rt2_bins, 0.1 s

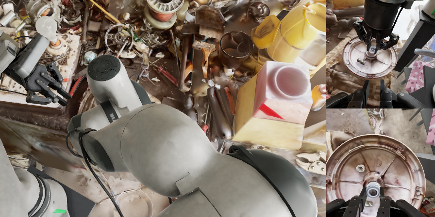R 303 215 61, 2 0 -100, -99 14 -2, 26. L 266 372 157, 3 -71 -71, -96 -22 18, 22. Camera 46 -60 1013, 35 19 -92, 48 -88 0

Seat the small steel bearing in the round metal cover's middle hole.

0 128 127 126 134 131 128 255 128 128 128 128 128 128 192
